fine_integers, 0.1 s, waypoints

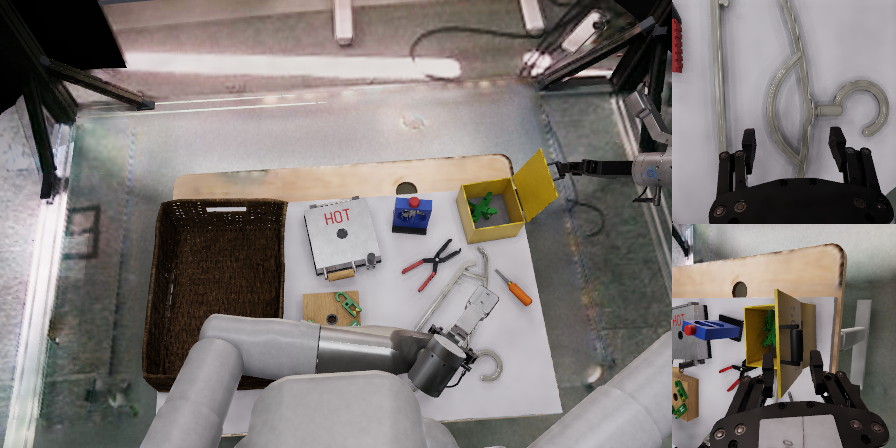R 548 -479 219, 46 50 -74, 8 -85 -52, 30. L 267 -228 72, 34 -30 -89, -67 -74 0, 61. Camera 14 -5 1238, 41 -1 -91, -7 -100 -2
54790,-47897,21867,-25063,712,-6363,3047,26672,-22814,7206,27092,-10353,6510,6084

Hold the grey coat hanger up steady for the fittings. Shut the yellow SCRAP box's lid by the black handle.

54746,-47849,21750,-25126,594,-6361,3001,26623,-22851,7213,27094,-10285,6470,6220
